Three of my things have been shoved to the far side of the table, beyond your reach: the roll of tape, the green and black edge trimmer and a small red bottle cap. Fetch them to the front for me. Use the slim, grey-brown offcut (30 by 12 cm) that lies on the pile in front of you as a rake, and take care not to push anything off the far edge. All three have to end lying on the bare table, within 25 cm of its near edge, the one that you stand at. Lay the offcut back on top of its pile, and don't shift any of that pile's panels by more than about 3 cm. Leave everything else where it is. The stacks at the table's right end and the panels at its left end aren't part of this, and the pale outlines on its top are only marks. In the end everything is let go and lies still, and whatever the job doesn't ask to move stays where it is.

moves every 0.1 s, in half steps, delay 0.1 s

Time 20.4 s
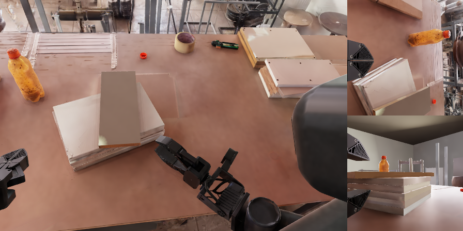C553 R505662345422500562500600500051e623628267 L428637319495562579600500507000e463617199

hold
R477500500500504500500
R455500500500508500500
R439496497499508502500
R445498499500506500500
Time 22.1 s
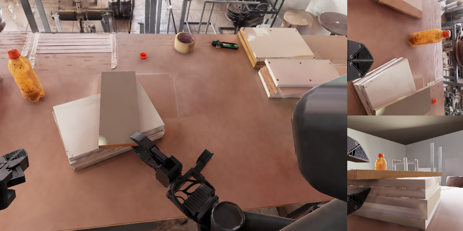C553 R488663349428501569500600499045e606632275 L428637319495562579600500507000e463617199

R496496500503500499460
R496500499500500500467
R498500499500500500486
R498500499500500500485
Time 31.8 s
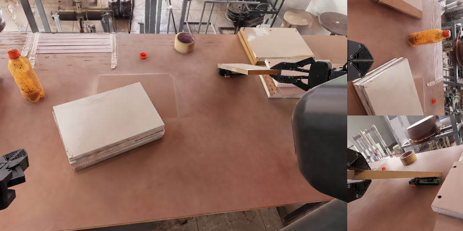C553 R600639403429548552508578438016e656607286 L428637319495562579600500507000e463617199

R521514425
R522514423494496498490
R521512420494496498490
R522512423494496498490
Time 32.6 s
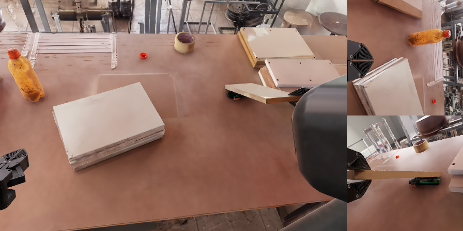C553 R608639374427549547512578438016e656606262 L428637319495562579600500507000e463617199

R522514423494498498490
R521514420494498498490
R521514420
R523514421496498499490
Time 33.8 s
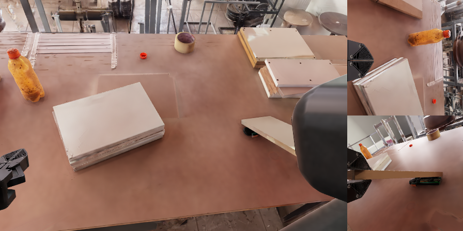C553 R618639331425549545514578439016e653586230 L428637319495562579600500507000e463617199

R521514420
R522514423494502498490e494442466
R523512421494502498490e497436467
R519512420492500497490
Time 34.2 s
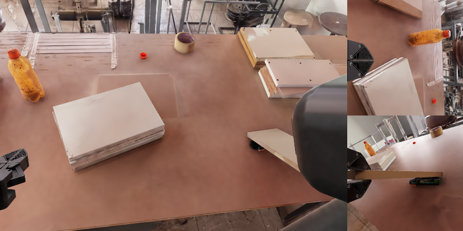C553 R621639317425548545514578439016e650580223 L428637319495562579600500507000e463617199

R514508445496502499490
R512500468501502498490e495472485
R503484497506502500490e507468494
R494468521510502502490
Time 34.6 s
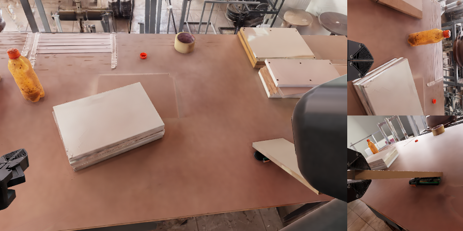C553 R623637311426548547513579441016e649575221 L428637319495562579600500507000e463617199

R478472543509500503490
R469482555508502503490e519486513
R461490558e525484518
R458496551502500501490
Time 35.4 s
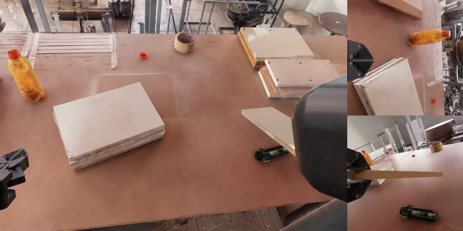C553 R610632335426542553510585448016e656575228 L428637319495562579600500507000e463617199

R458498555504502501490
R458496557
R457494559503500503490e520524539
R457494559504500501490
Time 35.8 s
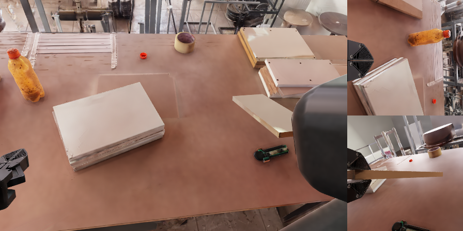C553 R603631347427540555509586450016e660580235 L428637319495562579600500507000e463617199

R457496559504500501490
R458496557503500503490
R458494557
R457494559502502501490
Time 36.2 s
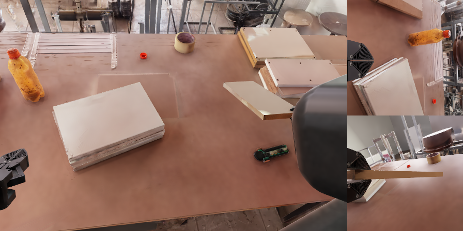C553 R596631360427539557508587451016e663586245 L428637319495562579600500507000e463617199

R457494559
R456494556
R457494559501500503490
R459496559
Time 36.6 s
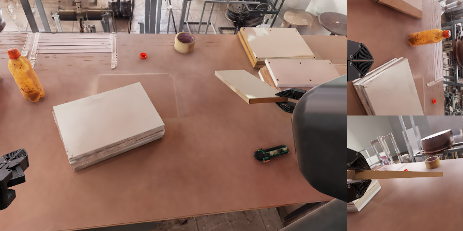C553 R588629373428538559507588452016e665591257 L428637319495562579600500507000e463617199

R461496560
R459496559500502500490
R461496560
R460496558
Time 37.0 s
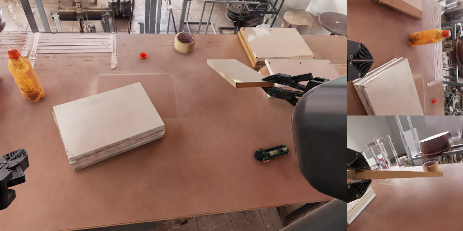C553 R580629385429537560506588452016e666595271 L428637319495562579600500507000e463617199

R461494560500500500490
R461494560498502499490
R460494562
R460492562498500499490e474522569
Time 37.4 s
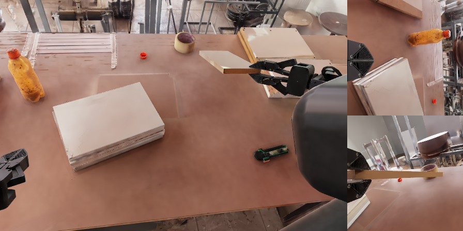C553 R573628397430538560505587451016e664598285 L428637319495562579600500507000e463617199

R462492563e467526565
R459488564500502500490
R459490564498502499490
R459490564
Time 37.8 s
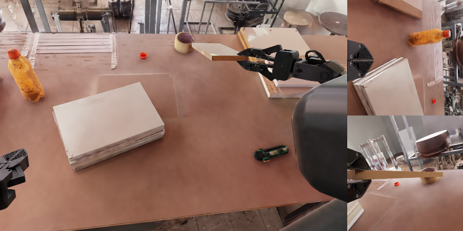C553 R565627410430540560505586449016e657601299 L428637319495562579600500507000e463617199

R461488565498502499490e449526558
R461488565e441530555
R457486565497502501490
R459488564
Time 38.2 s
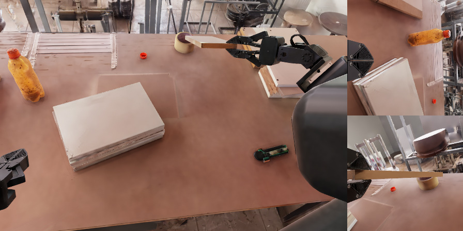C553 R558626423431542559505584446016e648604310 L428637319495562579600500507000e463617199

R460488566498502499490
R459488564
R461488565497502501490
R467490567
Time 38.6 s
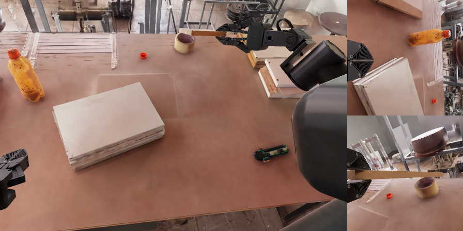C553 R551624436432543559505583445016e637604322 L428637319495562579600500507000e463617199

R469492567496502499490
R474492565e435486548
R481490557497500501490e444482543
R487494546
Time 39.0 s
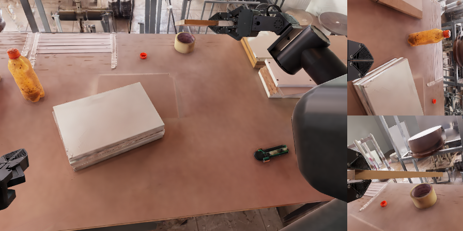C553 R547623448433545559504582443016e626602331 L428637319495562579600500507000e463617199

R492496538496500499490
R491498529
R490498520
R492500516
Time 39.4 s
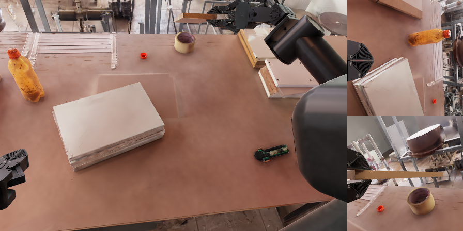C553 R546623455433546558504581441016e620598336 L428637319495562579600500507000e463617199

R493502514498500499490
R495500513
R494500511
R494502511
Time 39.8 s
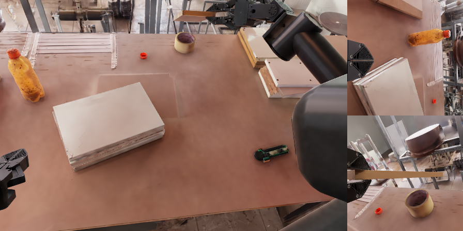C553 R546623458433547558504580440016e617595339 L428637319495562579600500507000e463617199

R494502511
R493500508498498499490
R494500504
R494500500
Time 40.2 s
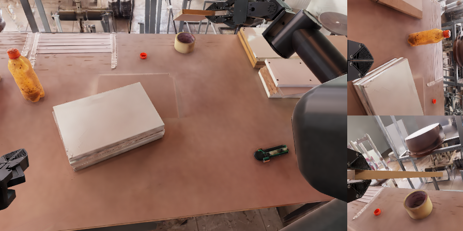C553 R546623460433547558504580440016e615594340 L428637319495562579600500507000e463617199

R494502498
R494502498
R492502497
R494502498
hold
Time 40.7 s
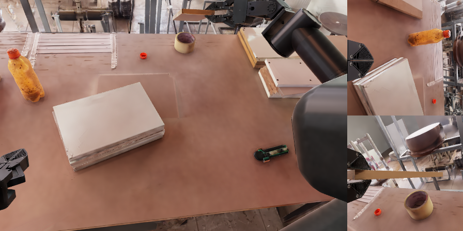C553 R545623460433547557505580440016e614593341 L428637319495562579600500507000e463617199

hold
hold
R501524498
R501546496501500503490
R503562491
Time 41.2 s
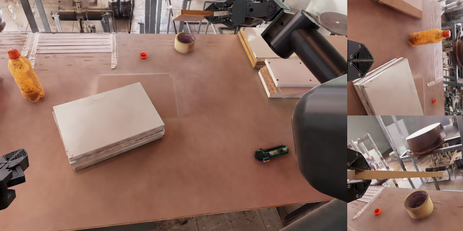C553 R545626460432546558504581441016e614594340 L428637319495562579600500507000e463617199

R506566485497498501490
R507544469496496500490
R510524455496496499490
R516506440498494499490
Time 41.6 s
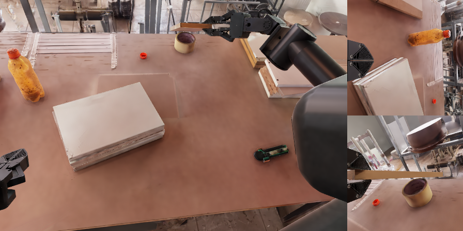C553 R545634454431547555505579439016e618598337 L428637319495562579600500507000e463617199

R522504429498492499490
R523506427498490499490
R526506431496492499490e548530452
R528506429496492499490e544528450
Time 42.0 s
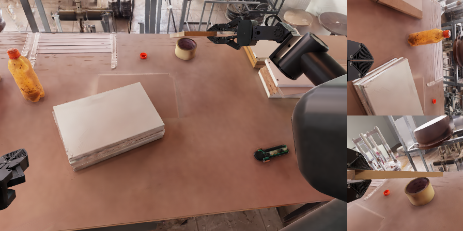C553 R549633440428547550510579439016e629603328 L428637319495562579600500507000e463617199

R528506429496492500490
R528506429496492499490
R530506430497494497490
R530504430496494499490
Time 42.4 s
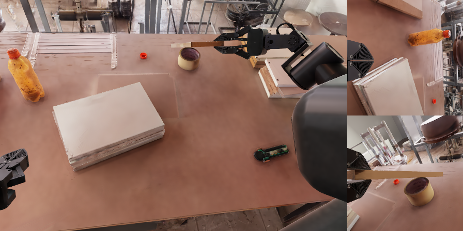C553 R553633426425548545513578438016e638607319 L428637319495562579600500507000e463617199

R529504428496492499490e533516446
R531504428497494497490e528520442
R529504432496496500490
R529502432496496500490
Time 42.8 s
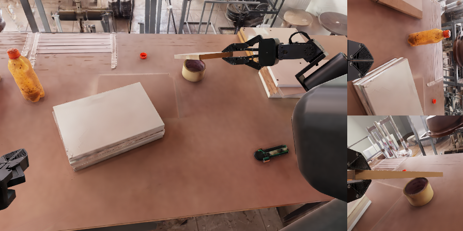C553 R558632412423549540516576437016e645609308 L428637319495562579600500507000e463617199

R531504428497494497490
R531504428499494497490e519516437
R530506430e508522433
R529504432496498500490
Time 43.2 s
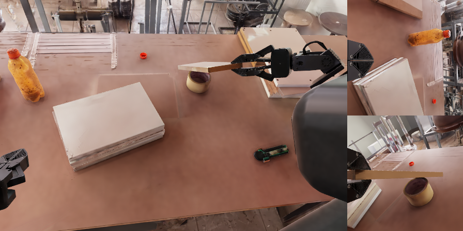C553 R564632398422550537519576437016e650609297 L428637319495562579600500507000e463617199

R530502430
R528504429
R527506427498498499490e502512426
R529506428e495514428
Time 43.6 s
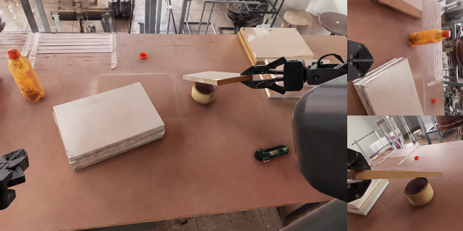C553 R569631384421551535521575437016e653611283 L428637319495562579600500507000e463617199

R529504432496500500490
R528502429
R525504428
R525506426
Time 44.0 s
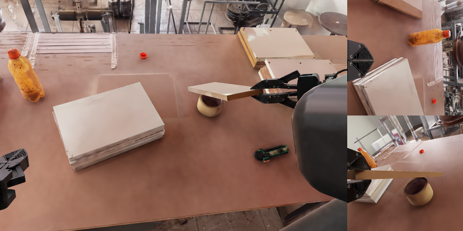C553 R574631370421551534521574436016e652611269 L428637319495562579600500507000e463617199

R525506426e487494419
R525506426e483492419
R525506428
R525504428498502499490
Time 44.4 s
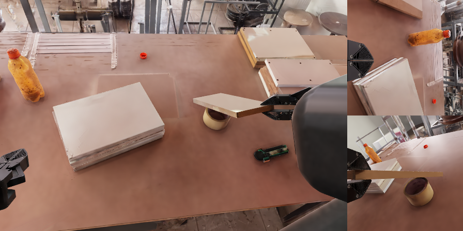C553 R578631356421551534521574437016e650609253 L428637319495562579600500507000e463617199

R523506427
R521506427498504499490
R519504426498506499490e505430417
R521504427498506499490e514414422
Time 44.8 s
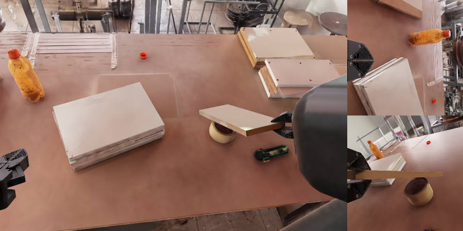C553 R582630343422550537518575437016e647602237 L428637319495562579600500507000e463617199

R519510420
R519512420494504498490
R520508424496506499490e486412433
R517504425497506501490e491398439
